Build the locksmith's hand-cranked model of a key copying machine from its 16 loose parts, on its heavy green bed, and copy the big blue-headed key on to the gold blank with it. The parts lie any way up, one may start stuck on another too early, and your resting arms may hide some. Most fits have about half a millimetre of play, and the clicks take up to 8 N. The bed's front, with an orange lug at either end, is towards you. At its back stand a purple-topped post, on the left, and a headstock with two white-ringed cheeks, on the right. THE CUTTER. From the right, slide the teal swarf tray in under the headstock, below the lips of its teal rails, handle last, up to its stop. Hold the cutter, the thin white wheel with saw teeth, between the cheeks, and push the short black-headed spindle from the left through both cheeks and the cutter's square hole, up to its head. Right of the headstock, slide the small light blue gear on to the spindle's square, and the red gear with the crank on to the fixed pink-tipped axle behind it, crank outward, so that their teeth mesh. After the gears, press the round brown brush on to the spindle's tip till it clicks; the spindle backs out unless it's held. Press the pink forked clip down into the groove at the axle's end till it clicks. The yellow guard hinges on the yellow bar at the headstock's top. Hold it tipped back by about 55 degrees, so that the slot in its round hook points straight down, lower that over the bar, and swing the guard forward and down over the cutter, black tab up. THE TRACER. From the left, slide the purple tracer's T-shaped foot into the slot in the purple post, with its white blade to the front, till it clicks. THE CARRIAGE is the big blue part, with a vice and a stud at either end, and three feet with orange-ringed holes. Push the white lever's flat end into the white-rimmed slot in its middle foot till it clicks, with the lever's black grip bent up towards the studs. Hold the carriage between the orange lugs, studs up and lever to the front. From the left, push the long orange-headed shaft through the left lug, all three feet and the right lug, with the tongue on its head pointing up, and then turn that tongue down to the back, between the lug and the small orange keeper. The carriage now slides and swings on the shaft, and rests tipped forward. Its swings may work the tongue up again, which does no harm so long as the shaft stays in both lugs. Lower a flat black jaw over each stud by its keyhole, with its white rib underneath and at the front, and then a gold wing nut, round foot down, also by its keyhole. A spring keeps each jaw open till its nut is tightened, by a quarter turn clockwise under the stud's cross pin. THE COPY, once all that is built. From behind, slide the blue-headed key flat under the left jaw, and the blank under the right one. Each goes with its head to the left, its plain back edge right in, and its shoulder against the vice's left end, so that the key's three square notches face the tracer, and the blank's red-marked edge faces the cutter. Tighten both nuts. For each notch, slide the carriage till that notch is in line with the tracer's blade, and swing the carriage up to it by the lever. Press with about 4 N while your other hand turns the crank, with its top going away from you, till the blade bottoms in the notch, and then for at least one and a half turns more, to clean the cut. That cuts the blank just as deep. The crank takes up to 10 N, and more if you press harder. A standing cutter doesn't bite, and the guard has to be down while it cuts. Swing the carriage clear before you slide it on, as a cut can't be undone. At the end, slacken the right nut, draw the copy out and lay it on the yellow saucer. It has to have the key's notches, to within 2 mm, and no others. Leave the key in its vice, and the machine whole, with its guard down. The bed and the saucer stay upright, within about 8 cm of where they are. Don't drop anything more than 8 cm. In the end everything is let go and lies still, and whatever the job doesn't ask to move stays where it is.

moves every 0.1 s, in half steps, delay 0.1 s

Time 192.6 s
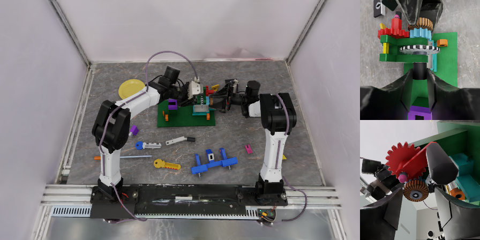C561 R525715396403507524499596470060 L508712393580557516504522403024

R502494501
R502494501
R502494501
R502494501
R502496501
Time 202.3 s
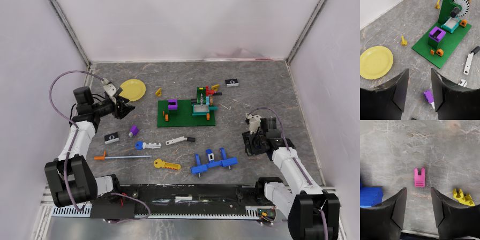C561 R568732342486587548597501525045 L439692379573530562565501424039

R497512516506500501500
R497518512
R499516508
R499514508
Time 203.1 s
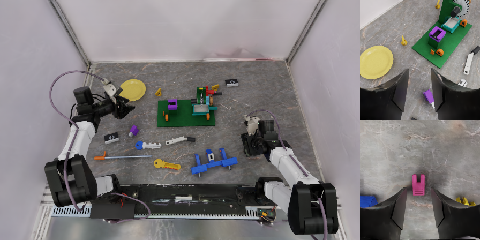C561 R569738343487586549597501525045 L439692379573530562565501424039

R498502506
hold
hold
hold
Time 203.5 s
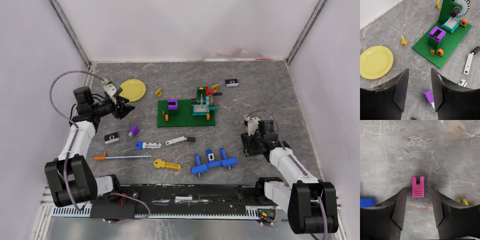C561 R569738344487585550597500525045 L439692379573530562565501424039

hold
hold
hold
R499502497
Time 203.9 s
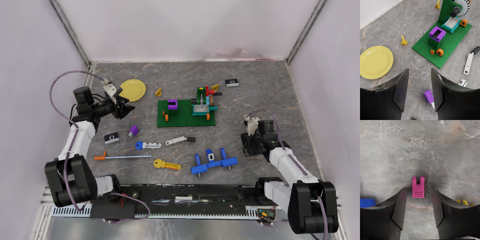C561 R568738344487585551597500525045 L439692379573530562565501424039

R499502497
R499502497
R499502497
R502502496
R502502496497502501460
R502502496497502501460
R500502496497500501467
R500502496497500501480
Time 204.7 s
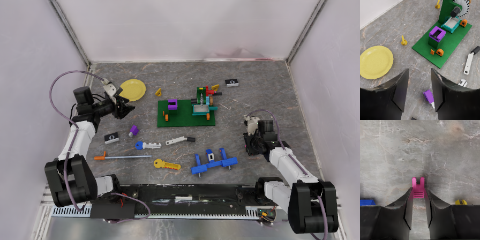C561 R569738345487585551597500525021 L439692379573530562565501424039

R498502495497500501480
R498502495497500501480
R498502495
R500502496
R500502496
R500502496
R497502497
R497502497
R497502497
R500502496
R500502496
R500502496
R500502496
R500502496
R498502495
R499476493
R502452490496502500490
R492422499492508509490
R480396517494512519490
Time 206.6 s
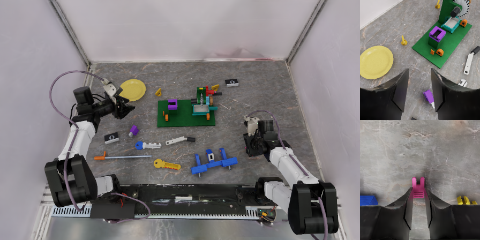C561 R568737342487587547597501524021 L439692379573530562565501424039

R464396539494520530490
R456414542489526537490
R453438539481530540490
R451444540478532541490
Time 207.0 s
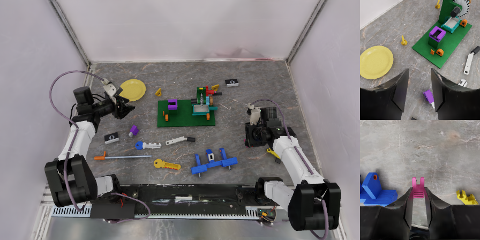C561 R564724347480588543598515515021 L439692379573530562565501424039

R450440546480532542490
R450436551480532542490
R451436553480532542490
R453438554478534541490
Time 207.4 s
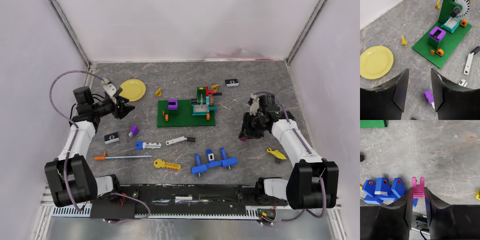C561 R557719352470589534594533497021 L439692379573530562565501424039

R455440555477534538490
R457440556477534538490
R459442556475534537490
R461442557475534537490
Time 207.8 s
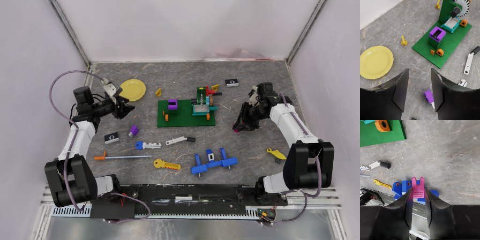C561 R550713360460588526586546477021 L439692379573530562565501424039

R462444558472534536490
R464444559472534536490
R466446559470534535490
R467448558470534535490
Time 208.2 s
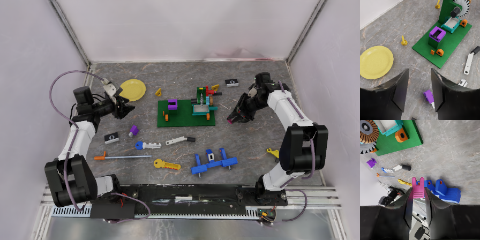C561 R544709368450585519573553456021 L439692379573530562565501424039

R469450557468534534490
R471450557466534533490
R473452558466532533490
R475452559464532533490
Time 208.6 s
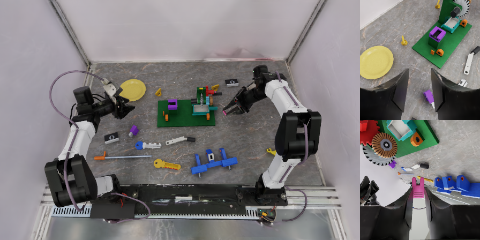C561 R539705376442580513557552436021 L439692379573530562565501424039

R476456557463532532490
R478456556463532532490
R481458555461532531490
R483460556461532531490
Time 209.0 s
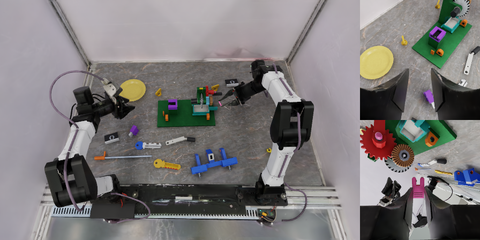C561 R535703385433574507540544419021 L439692379573530562565501424039

R485462557459530530490
R485464555459530530490
R487466555459528530490
R491468553457528530490
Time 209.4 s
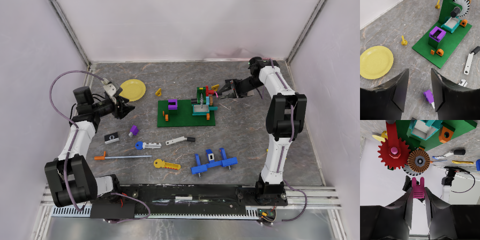C561 R532703394426567503523529407021 L439692379573530562565501424039

R493470553457528530490
R495472552458528528490
R498470536469520522490
R503476529476518520490
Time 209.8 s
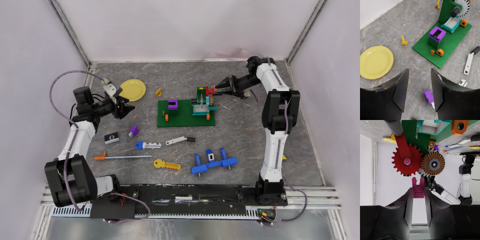C561 R530704401420560499510511401021 L439692379573530562565501424039

R505478524482514516490
R509484525485512515490
R510486524490510513490
R510486517495508511490
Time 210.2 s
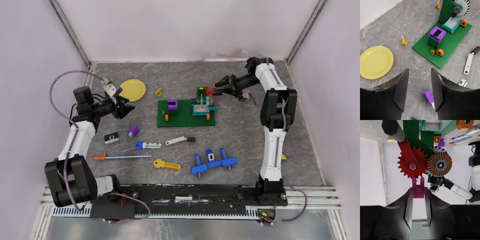C561 R530705405417556497503500400021 L439692379573530562565501424039

R511484509498506510490
R513486510503504508490
R514492508503502508490
R514496508504502506490
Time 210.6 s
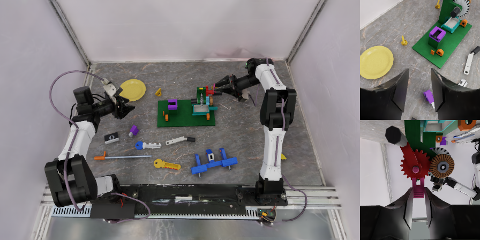C561 R531706406416554497501497400021 L439692379573530562565501424039

R512494507506502507490
R510486507506502507490
R508484506508500506490
R508484506507500505490
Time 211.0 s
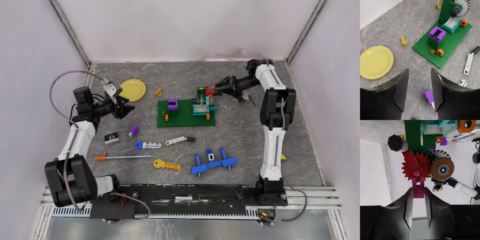C561 R531707406416553497501496400021 L439692379573530562565501424039

R508484506507500505490
R508484506507500505490
R508484506507500505490
R505484504507500503490
R501486503
R498492499
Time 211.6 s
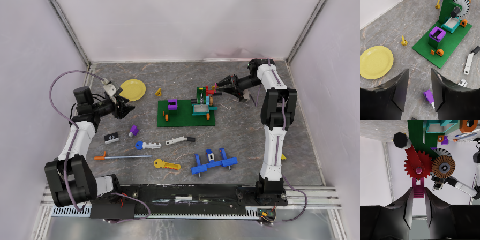C561 R533707407415552499500498400021 L439692379573530562565501424039

R498492499
R498494499
R498494499
R498494499
R498494499
R498494499
R498496499
R498496499
R498496499
R498496499
R500496500
R498496499
R496500498
R493502495
R493502495
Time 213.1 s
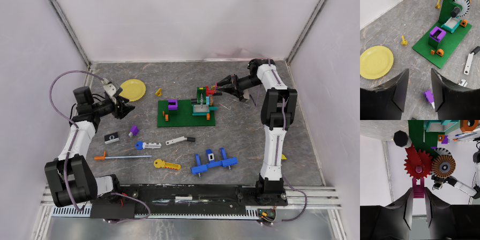C561 R533706407414552499500499400021 L439692379573530562565501424039

R495502496
hold
hold
R498496499
